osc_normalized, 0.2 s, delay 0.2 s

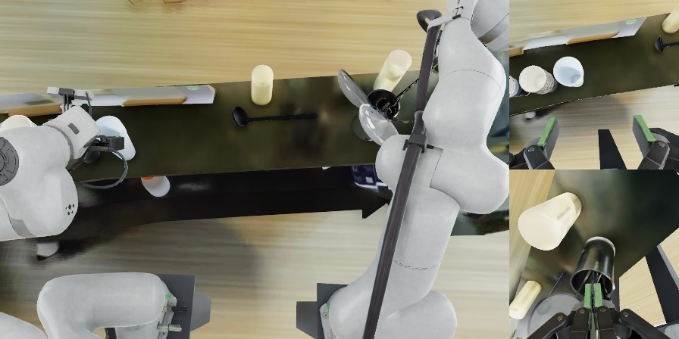R 671 -488 265, -2 29 -96, -74 -65 -17, 6. L 348 361 396, 49 0 -87, 0 -100 -1, 91. Camera 14 -11 1188, 33 1 -94, 5 -100 1

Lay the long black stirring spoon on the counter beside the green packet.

[-0.019, 0.036, 0.038, -0.088, 0.048, -0.151, 1.00, 0.000, 0.000, 0.000, 0.000, 0.000, 0.000, -1.00]
